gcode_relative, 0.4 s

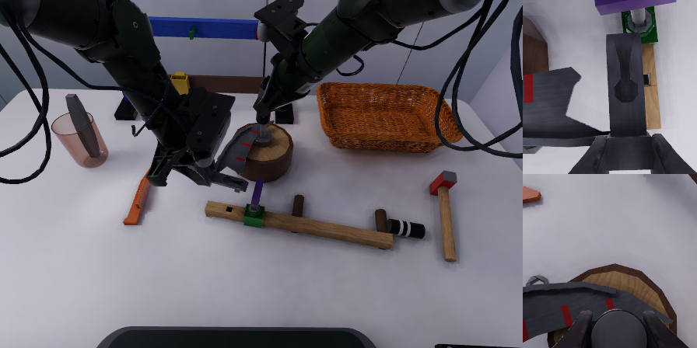R 394 -36 153, 35 47 -81, 84 -53 6, 26. L 283 62 94, -6 -34 -94, -97 24 -3, 24. Camera -19 -18 439, 65 -3 -76, 0 -100 3

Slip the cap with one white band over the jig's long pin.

T1 G91 G1 X2.6 Y0.9 Z-13.8 A-1.2 B2.3 C-0.1 S0.0
T2 G91 G1 X0.0 Y0.0 Z0.0 A0.0 B0.0 C0.0 S0.0
